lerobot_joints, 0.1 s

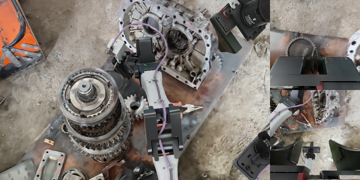R joints -10 86 110 -86 -6 -10, 281 -248 418, 48 2 -88, 3 -100 0, 87. L joints -36 166 135 -19 -45 -38, 573 -79 45, 79 29 -54, 34 -94 -2, 7. Camera 152 217 1049, 28 -26 -92, -69 -73 0
{"right_j1.pos": -10.3, "right_j2.pos": 85.9, "right_j3.pos": 110.1, "right_j4.pos": -86.1, "right_j5.pos": -5.9, "right_j6.pos": -10.5, "right_grip.pos": 100, "left_j1.pos": -36.1, "left_j2.pos": 165.8, "left_j3.pos": 135.1, "left_j4.pos": -18.5, "left_j5.pos": -44.7, "left_j6.pos": -38.0, "left_grip.pos": 8}

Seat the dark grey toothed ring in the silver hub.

{"right_j1.pos": -10.3, "right_j2.pos": 85.9, "right_j3.pos": 110.1, "right_j4.pos": -86.1, "right_j5.pos": -5.9, "right_j6.pos": -10.5, "right_grip.pos": 100, "left_j1.pos": -36.3, "left_j2.pos": 160.8, "left_j3.pos": 131.7, "left_j4.pos": -20.1, "left_j5.pos": -44.0, "left_j6.pos": -37.4, "left_grip.pos": 0}
